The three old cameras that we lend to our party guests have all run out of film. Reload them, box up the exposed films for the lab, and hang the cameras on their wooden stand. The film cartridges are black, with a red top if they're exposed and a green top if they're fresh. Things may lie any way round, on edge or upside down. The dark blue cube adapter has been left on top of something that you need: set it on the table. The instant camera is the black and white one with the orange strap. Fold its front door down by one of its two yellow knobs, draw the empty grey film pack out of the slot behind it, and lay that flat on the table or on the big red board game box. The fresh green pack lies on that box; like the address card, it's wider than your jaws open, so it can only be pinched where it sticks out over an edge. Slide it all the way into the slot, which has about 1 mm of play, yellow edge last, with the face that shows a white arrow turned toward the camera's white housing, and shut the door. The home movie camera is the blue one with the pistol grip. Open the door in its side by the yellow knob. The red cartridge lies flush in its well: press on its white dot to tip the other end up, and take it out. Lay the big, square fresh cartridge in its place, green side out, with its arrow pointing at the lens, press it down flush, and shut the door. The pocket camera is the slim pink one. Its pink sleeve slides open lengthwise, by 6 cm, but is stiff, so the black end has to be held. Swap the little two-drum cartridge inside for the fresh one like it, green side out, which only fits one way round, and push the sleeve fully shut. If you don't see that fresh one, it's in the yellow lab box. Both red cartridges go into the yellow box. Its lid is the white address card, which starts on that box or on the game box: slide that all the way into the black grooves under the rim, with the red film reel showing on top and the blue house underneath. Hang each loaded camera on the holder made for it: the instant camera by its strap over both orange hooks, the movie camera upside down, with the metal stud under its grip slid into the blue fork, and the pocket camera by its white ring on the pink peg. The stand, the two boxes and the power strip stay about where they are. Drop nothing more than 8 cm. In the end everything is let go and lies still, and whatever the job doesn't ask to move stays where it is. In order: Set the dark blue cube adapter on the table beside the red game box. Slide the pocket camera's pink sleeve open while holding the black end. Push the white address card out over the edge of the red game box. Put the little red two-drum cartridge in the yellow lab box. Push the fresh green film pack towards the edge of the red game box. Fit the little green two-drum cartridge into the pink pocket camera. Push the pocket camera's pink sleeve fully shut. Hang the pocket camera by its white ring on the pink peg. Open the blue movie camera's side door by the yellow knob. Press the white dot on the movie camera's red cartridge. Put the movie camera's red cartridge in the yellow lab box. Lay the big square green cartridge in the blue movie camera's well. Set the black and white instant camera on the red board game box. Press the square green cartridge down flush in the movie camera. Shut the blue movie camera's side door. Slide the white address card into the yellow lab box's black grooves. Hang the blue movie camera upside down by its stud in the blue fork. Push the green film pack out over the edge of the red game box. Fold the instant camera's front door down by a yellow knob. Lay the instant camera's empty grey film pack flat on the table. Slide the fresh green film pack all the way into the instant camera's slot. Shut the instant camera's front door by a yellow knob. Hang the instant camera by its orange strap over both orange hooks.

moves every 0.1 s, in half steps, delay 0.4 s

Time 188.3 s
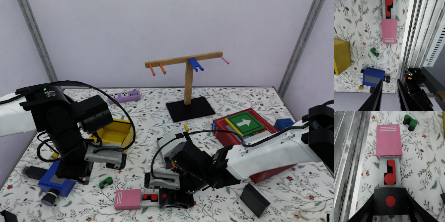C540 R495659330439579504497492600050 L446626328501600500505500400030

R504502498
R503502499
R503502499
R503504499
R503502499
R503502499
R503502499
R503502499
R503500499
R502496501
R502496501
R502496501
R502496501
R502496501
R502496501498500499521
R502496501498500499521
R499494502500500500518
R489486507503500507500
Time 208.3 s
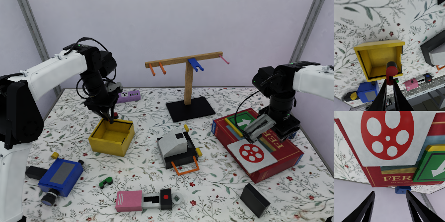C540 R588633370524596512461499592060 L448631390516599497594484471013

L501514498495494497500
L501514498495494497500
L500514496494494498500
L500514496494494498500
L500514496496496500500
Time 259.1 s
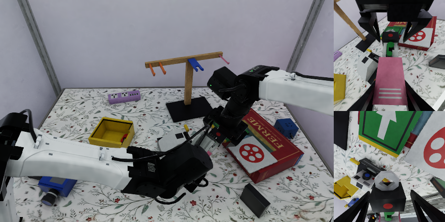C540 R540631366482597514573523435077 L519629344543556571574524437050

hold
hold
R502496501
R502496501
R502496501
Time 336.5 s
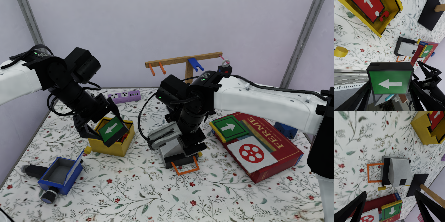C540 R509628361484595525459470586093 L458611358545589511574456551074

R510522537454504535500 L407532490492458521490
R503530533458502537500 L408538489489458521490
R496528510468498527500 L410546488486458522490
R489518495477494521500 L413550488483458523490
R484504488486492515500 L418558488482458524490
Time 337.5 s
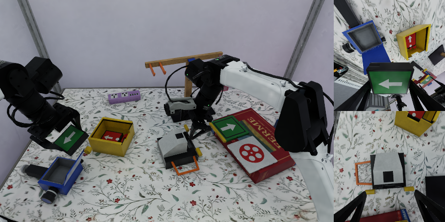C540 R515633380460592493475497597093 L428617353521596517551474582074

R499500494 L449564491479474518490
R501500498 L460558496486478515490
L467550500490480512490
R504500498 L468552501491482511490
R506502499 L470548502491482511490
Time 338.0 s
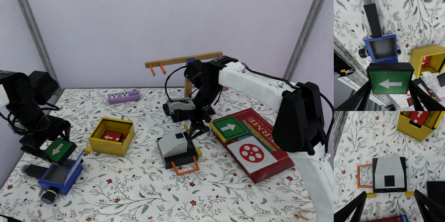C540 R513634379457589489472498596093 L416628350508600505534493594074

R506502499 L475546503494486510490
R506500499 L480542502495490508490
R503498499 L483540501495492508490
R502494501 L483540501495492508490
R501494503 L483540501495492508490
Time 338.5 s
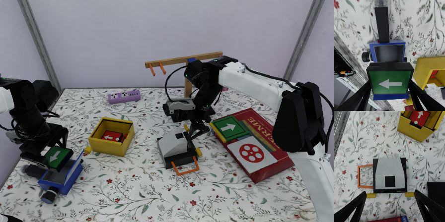C540 R513634378457589488472499596093 L413634350505600502527497596074

R501492503 L481538500497492508490
R501492503 L481532500497494508490
R501492503 L481524500497494508490
R501492503 L484520499497494508490
R501492503 L485518498495494508490
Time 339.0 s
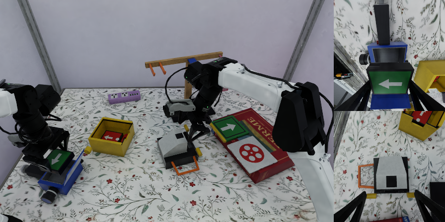C540 R514635378457590487472500596093 L413638351505600502526497597074

R501494503 L485518498495494508490
R501494503 L485516498496496507490
R501496503 L488512497497496505490
L494506498
hold
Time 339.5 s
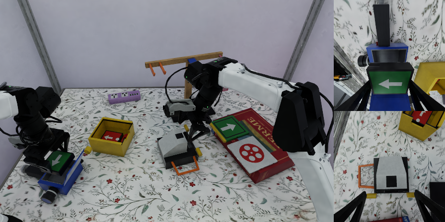C540 R514635378457590488472500596093 L413639351505600502525497597074

hold
hold
hold
hold
hold
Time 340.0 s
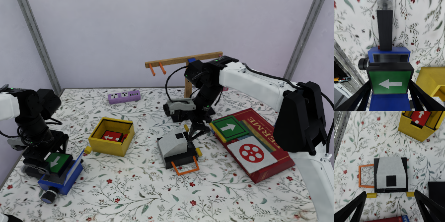C540 R514634378457589488472499596093 L411641351502600501523499597074

R493518500 L501512498
R484532499 L498522499
R479548496 L497532498
R474552493 L496534502
R471552493498502499500 L497522505
R468548491 L496512510
R468544491 L498502511
R477542492 L498500506
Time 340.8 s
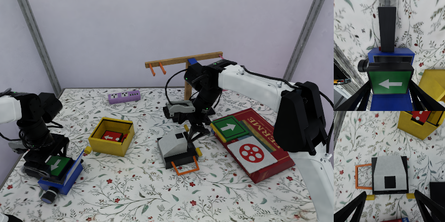C540 R513638378457590489473499596093 L411644350501600499522501597074

R481544493 L498500503
R484546492495500497500
R484552488493500496500
R484556485492500495500
R484558485492500495500
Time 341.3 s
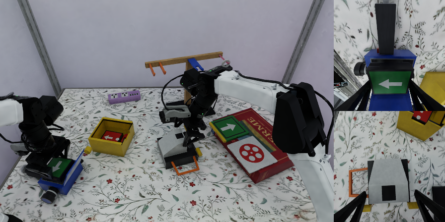C540 R510641379456589491473496596093 L410647350502600500522499598074

R482556487493500496500
R487554487492498495500
R490550486492498495500
R491546487492498495500
R492542490493498496500
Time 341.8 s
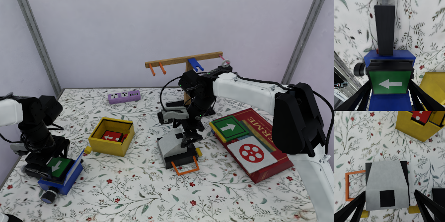C540 R508643378455589492474495596093 L410647351502600501522499597074

R493542489492498495500
R493542489492498495500
R493538489492498495500
R494524491
R496504495
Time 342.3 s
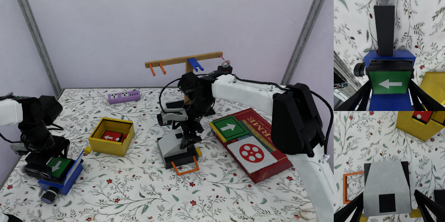C540 R508644378455589492474496596093 L410647350502600500523499597074

R497490501
R499488502
R499488502
R499488502
R499490502
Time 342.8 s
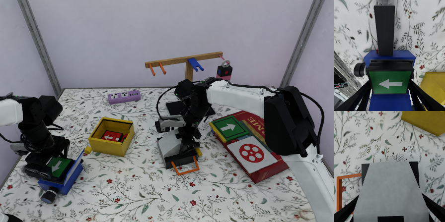C540 R507651377458590488473501596093 L410647350502600500523499597074

R499490502
R499490502
R499490502
R499490502
R499490502502500501463 L500504500
R499490502502500501463 L500510500
R500492500502500501476 L500510500
R502492501502500501486 L501514503
R502494501502500501486 L502516504
R500492500502500501486 L502514504
R500494500 L502510504
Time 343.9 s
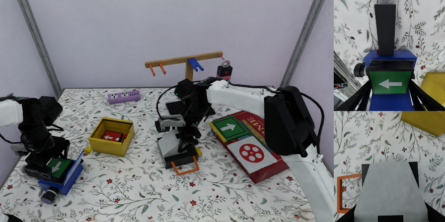C540 R507650377458590488473501596070 L410648350502600500523500597074

R500494500 L501506503
R502494501 L501504503
R500494500 L501504503
R500494500 L501504503
R500494500 L501504503
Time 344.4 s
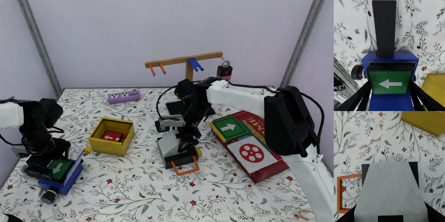C540 R507650377458590488473501596070 L410649350502600501523498597074

R500494500
R500494500
R500496500
hold
hold
hold
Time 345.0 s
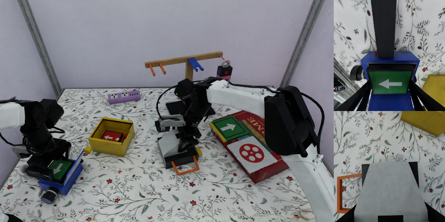C540 R507650377458590488473500596070 L410650350502600500523499597074

hold
hold
hold
L500500500502500501514
L500500500502500501511
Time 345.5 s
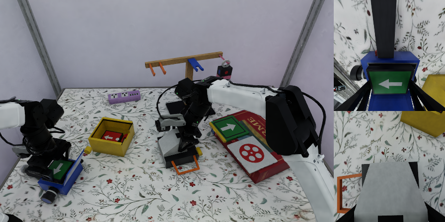C540 R507650377458590488473500596070 L410650350502600500523499597074

L500500500502500501510
hold
hold
hold
L495490492
L493478489
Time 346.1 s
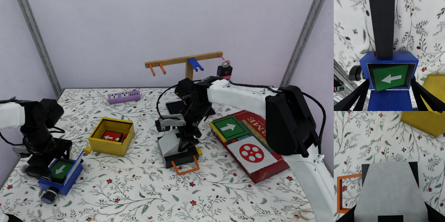C540 R507650377458590488473500596070 L410650351502600501523499597085

L491472485502498501460
L490466479502498501460
L489474476501500503460
L489484476499500502460
L490492479496500502460
L490498482494500501478
L492500483
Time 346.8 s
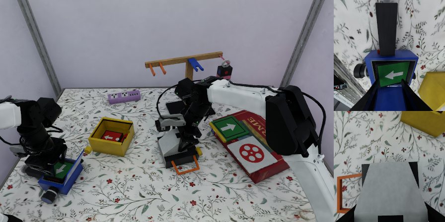C540 R507650377458590488473500596070 L410647349502600503523497597043

L491502485
L494510484
L494520484
L494524487
L495522497
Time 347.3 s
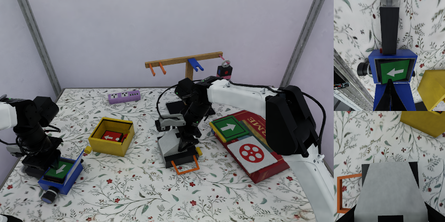C540 R507650377458590489473500596070 L410645349502600504522496597000

L497520505
L497520508
L497522508
L497526505
L497522505
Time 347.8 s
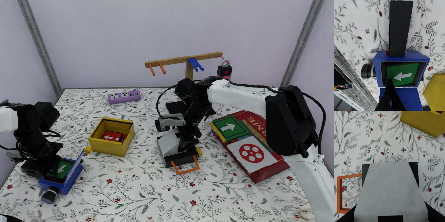C540 R507650377458590489473500596070 L409649346502600500522499598000

L497516505
L498510506
L497510505
L497510505
L497510505
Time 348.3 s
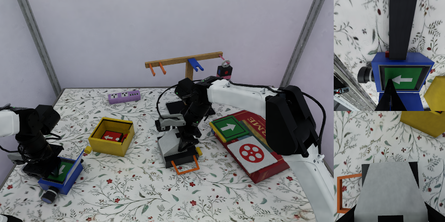C540 R507650377458590489473500596070 L409651345502600501522499598000

L497510505
L498510506
L497510505
L497510505
L497510505
L498510506
L498510506
L497510505
R502474497 L498486506
R503450495 L498464506
R507422493 L502440508502504501500
R506396494 L509416513502508501500
R507384493 L521406508502518501500
R510382488 L533408500499528502500
R523396486498512499490 L547418489496540502500
R535408489497522498490 L555424485494546501500
R553432495493536493490 L559432485493550503500
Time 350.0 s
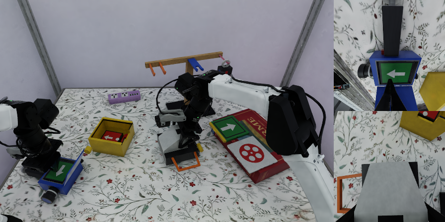C540 R507640377458590489473499596070 L409644349502600504523496597000

R564436507492548490490 L560438484493552503500
R575444517492556486490 L562444480493554503500
R580454523492562483490 L562446478495554504500
R581468521491564480490 L564452474496554502500
R583476519491564477490 L565458472496556502500
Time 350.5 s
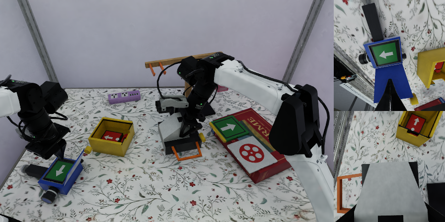C540 R509628376457590491480501598070 L418633350503600504545495589000

R583478519492564479490 L560478472496554502500
R583478519494564480490 L556494472496550502500
R585478519494566480490 L539522475499538502500
R585476519496566481490 L525542483500526500500
R585476519497566482490 L500548493500514500500
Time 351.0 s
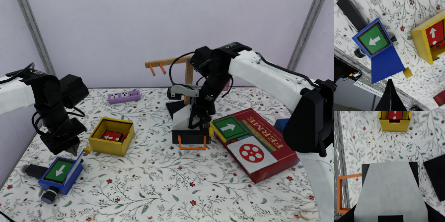C540 R519623379461592498512508599070 L431627348503600502572497570000

R585480516497566482490 L485538502503508499500
R586480514498566480490 L470514514504506498500
R585480516498566480490 L456498517505504496500
R587482515500566481490 L446486518507504497500
R590484512498568480490 L439484511504504498500
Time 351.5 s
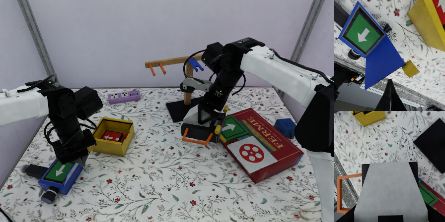C540 R530621381469595503545512588070 L436635344500600498583501555000

R592486508500568481490 L439482506503506499500
R590484512503568481490 L439482506503508499500
R589486509503568481490 L440484505502508501500
R588484511505568482490 L441486503502510501500
R589486509505568482490 L442492501502508501500
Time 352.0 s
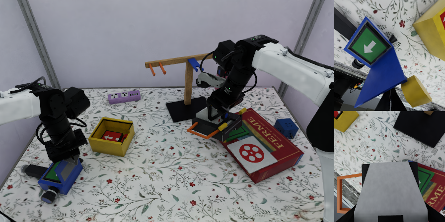C540 R541620383477597508573512567070 L427637348502600499583499556000

R591486506506568480490 L443500500502508501500
R591486506506568480490 L448508500502508501500
R592486504508568479490 L452514505503508499500
R593486502508568479490 L458522507504508500500
R594488501508568479490 L461530509504508500500
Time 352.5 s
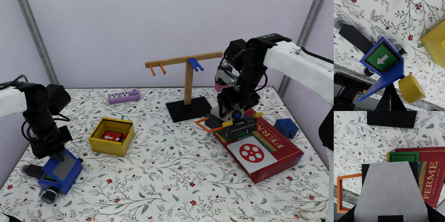C540 R553620383486598511592509537070 L415638351502600499583499556000

R593486502511568479490 L473534509504508500500
R594488501511568479490 L479536510503508499500
R594488498512568477490 L486532510503506499500
R593488500512568477490 L491530511503504499500
R594488498515566476490 L496526510506504499500
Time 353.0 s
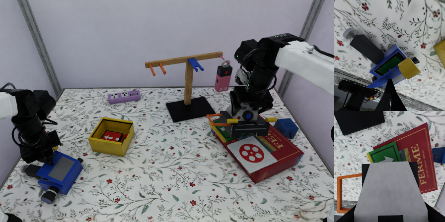C540 R565619382497599513600503499070 L405644351502600498583499556000

R594490498515566476490 L497524508
R596492494516568475490 L498514506
R596490494516568475490 L498514506
R597492493519568474490 L498514506
R598494491519568474490 L498514506
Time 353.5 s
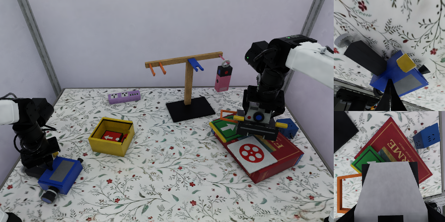C540 R575620380505599514595499468070 L403650352502600498584499554000

R599494489520566472490 L498514506
R597496488521566471490 L498514506
R595500489519564470490 L498514506
R589502490519560470490 L498514506
R581500492518550471490 L498514506
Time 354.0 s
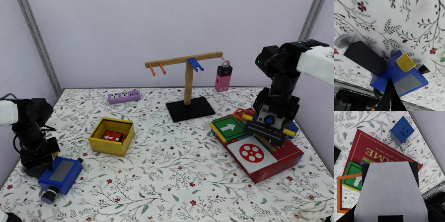C540 R587621376515598513575497434070 L403650352502600499584499554000

R571502496515540472490 L498514506
R563500497514532474490 L498514506
R558498499512526474490 L498514506
R555500499512522474490 L498514506
R555498499510520473490 L498514506
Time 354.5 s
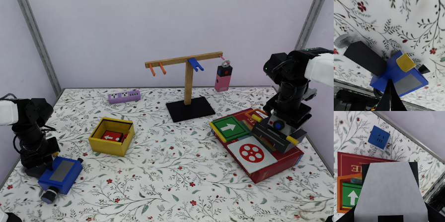C540 R595624373524596512553498415070 L403650352502600499584498554000

R556498498510518473490 L498514506
R556498498510518473490 L498514506
R553494498509516475490 L498514506
R549488501507514474490 L498514506
R547482504506510475490 L498514506
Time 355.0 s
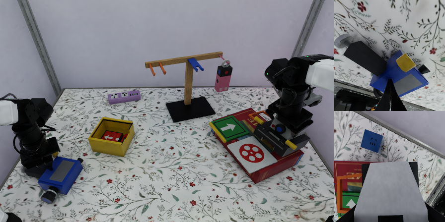C540 R597628372526596512545499411070 L403650352502600499584498554000

R547482504506510475490 L498514506
R546482503506508475490 L498514506
R546482503506508475490 L498514506
R544484502506506475490 L498514506
R537484502504506479490 L498514506
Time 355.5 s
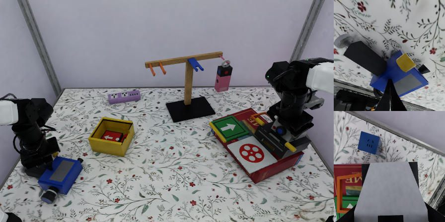C540 R598629372527596513542500409070 L403650352502600499584498554000

R528488501502504482490 L498514506
R522492500501502487490 L498514506
R514494500499500490490 L498514506
R508496498500500493490 L498514506
R504498498 L498514506
